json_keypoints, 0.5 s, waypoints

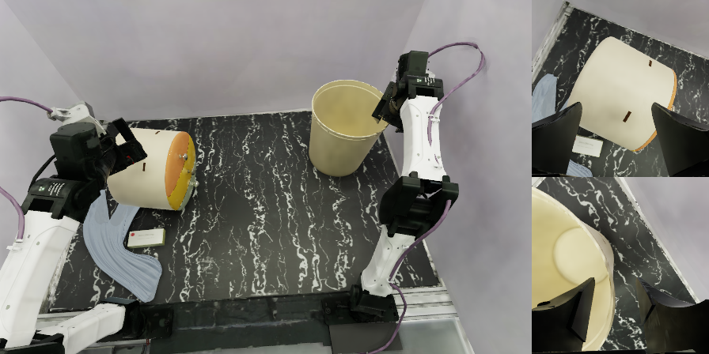R 463 -442 238, 51 -33 -79, -59 -80 -5, 54. L 357 285 307, 87 18 -45, 29 -94 19, 91. Camera -85 -47 869, 52 -3 -85, -6 -100 -1
{"right": {"points": [401.9, -402.3, 333.6, 485.2, -412.1, 240.1, 441.5, -471.5, 236.6]}, "left": {"points": [251.9, 264.0, 361.1, 373.0, 233.3, 317.8, 340.7, 337.6, 296.3]}}

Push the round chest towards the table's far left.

{"right": {"points": [375.5, -386.3, 370.4, 473.8, -400.7, 293.4, 431.4, -462.1, 287.1]}, "left": {"points": [284.7, 323.9, 369.4, 398.3, 293.5, 314.7, 372.1, 386.5, 296.9]}}
